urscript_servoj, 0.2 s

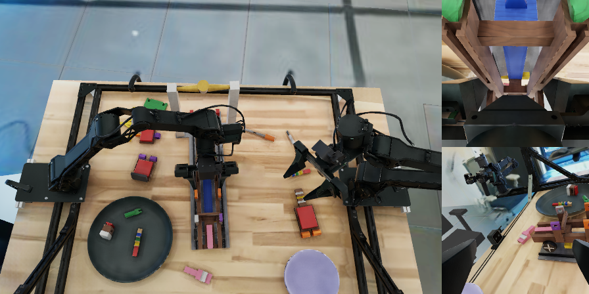R joints -18 34 23 -7 -50 7, -59 -208 238, -55 81 -20, 80 45 -39, 79. L joints 20 135 105 -69 43 102, -21 23 62, -70 -5 -71, 8 -100 -1, 68. Camera -307 -1 1037, 40 -1 -92, 1 -100 2
servoj([-0.3137, 0.5847, 0.4044, -0.1252, -0.8813, 0.1225]) # right
rq_move(4) # right
servoj([0.3406, 2.3511, 1.8308, -1.2042, 0.7580, 1.7861]) # left
rq_move(39) # left

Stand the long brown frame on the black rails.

rq_move(3) # right
servoj([0.3382, 2.3588, 1.8368, -1.2057, 0.7596, 1.7857]) # left
rq_move(171) # left
